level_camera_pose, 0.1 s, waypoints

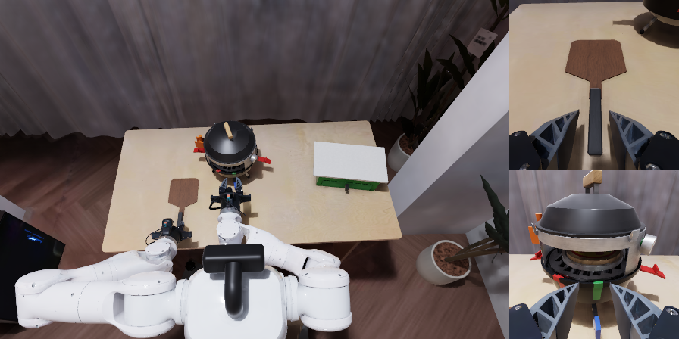R -97 1078 567, -5 24 97, 100 0 5, 35. L -313 1172 427, -1 67 74, 100 -1 2, 31. Camera 1224, -1 87 50, 100 1 0
R476770392495524597600500505035 L422793357499567574600499502031

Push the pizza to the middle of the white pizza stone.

R476770390495525597600500505036 L422793357499568573600499503032
